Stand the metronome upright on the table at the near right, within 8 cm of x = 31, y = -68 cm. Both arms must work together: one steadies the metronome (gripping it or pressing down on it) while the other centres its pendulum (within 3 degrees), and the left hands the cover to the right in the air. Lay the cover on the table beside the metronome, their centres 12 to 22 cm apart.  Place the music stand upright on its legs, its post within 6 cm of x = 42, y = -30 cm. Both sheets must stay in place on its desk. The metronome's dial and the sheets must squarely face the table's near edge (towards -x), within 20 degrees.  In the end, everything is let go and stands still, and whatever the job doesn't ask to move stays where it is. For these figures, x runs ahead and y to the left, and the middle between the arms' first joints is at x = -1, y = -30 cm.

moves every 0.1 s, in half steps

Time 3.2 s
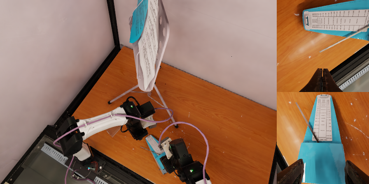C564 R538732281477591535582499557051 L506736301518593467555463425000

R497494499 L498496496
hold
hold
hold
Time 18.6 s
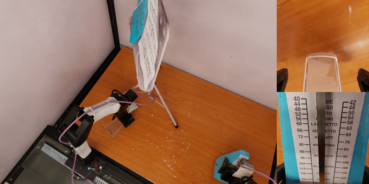C564 R615736275534546582592500461073 L481761336499600497571499430088

R564416532574510451490 L499534503
R561416527572510452490 L497524499
R556422521566510453490 L498514501
R548430518561510453490 L497510499
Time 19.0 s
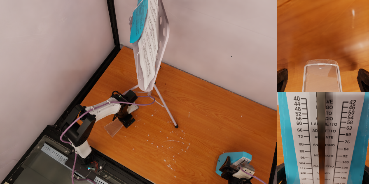C564 R619740276540535585590500457073 L482764336499600498571499430088

R536456513548506462490 L494510496
R524480508536506473490 L494510496
R513490500524504481490 L494510496
R504498494512504494490 L497504499
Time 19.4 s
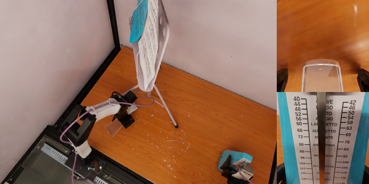C564 R623742278544519588589497455073 L481765336499600497571499430088

R503498492506504499490
R504498494
R504496494
R504498494
R504498494
R504496494
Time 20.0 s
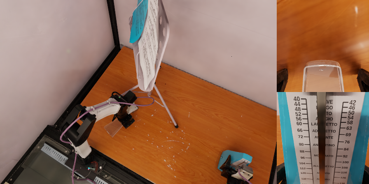C564 R623742278544518588589497455073 L481765336500600498571499429088

R502496495
R503498496
R503498496
hold
